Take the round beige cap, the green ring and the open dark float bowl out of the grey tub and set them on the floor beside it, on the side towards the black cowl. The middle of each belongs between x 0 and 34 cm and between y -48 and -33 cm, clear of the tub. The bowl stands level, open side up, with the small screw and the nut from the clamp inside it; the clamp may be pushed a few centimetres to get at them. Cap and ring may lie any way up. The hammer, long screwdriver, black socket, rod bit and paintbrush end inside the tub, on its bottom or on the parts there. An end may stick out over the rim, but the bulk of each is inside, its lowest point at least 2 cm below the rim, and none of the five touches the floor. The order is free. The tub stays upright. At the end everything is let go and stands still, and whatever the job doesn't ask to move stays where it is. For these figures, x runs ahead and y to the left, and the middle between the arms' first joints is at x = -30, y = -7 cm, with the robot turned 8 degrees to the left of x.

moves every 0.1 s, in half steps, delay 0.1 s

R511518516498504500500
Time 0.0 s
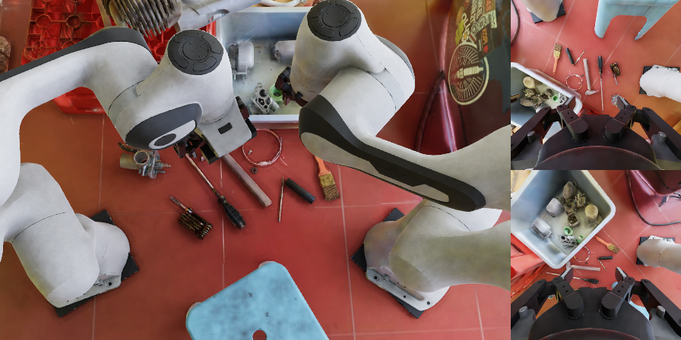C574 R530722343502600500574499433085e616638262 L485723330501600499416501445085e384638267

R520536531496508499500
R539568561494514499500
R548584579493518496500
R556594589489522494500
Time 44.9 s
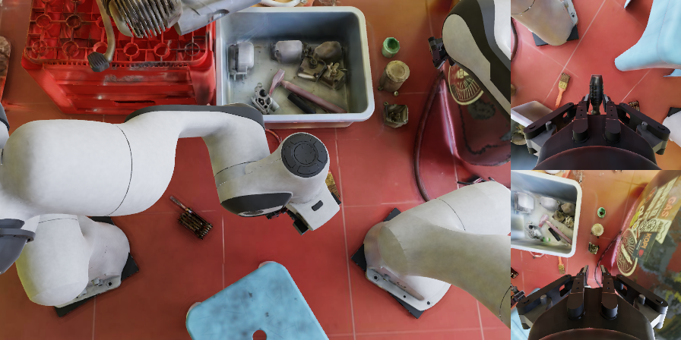C574 R600718372500600499598501521025e612641253 L523754306502600500421501439027e423630285

L584458613500494500490
L557474632502492500490
L542482635504492503490
L530496635505490505490
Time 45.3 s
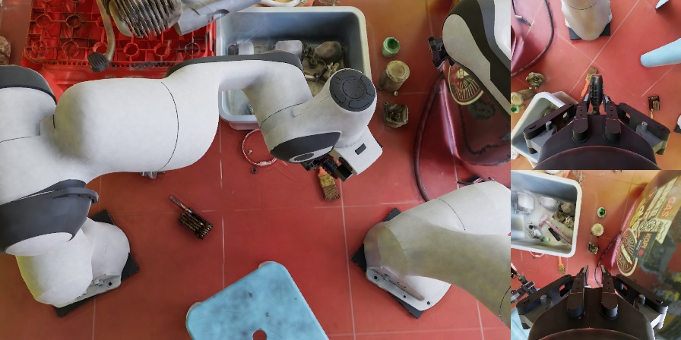C574 R600718372500600499598501521025e612641253 L542745333503600501424503435027e438634295

L528502638505488505490
L522520637505486505490
L522532637505482505490
L524560625507480505490
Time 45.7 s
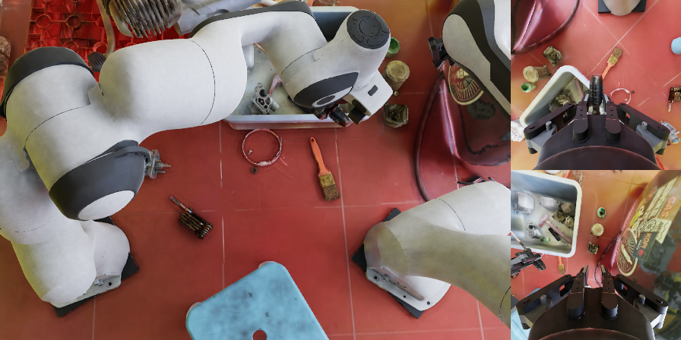C574 R600718372500600499598501521025e612641253 L547748362499600505432503427027e450641305

L530578616507478505490
L539604579507478505490
L544616554505478503490
L533600519504484501490
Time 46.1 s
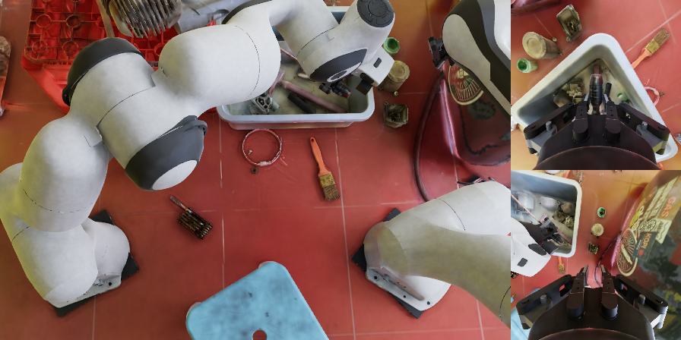C574 R600718372500600499598501521025e612641253 L552768383494599508444504417027e464655316

L520578504504492499490
L502542500
L497528504
L497512504500498500514
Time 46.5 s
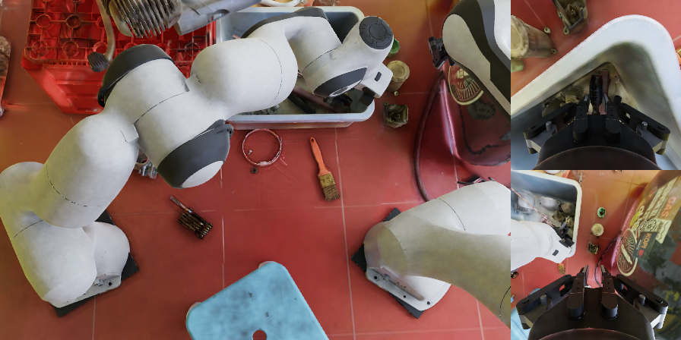C574 R600718372500600499598501521025e612641253 L555783384494599510449505414027e472664319

L502502502500500500511
L504494501500500500511
L502496500500500500505
hold
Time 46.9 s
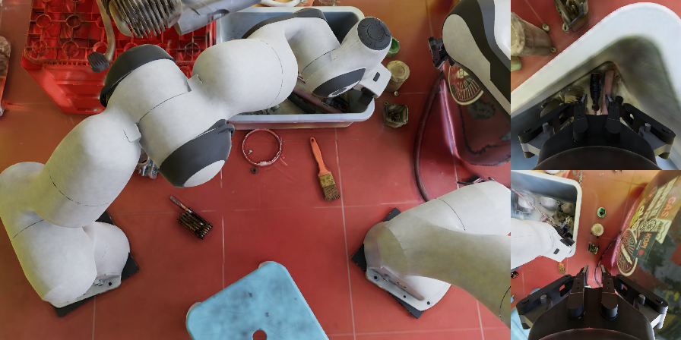C574 R600718372500600499598501521025e612641253 L555784384494599510449505414038e472665320

hold
L505476497
L509454496
L495434495498504502500
